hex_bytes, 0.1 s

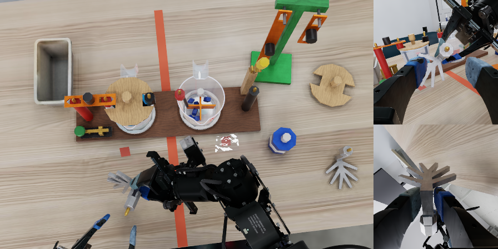R -88 711 66, -86 51 3, 42 74 -52, 12. L -117 696 -5, 43 -23 87, 90 17 -40, 43. Camera 817, 0 97 25, 100 0 0

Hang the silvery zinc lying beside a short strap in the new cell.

8067FD803800800800FFF8008008008008008008E5
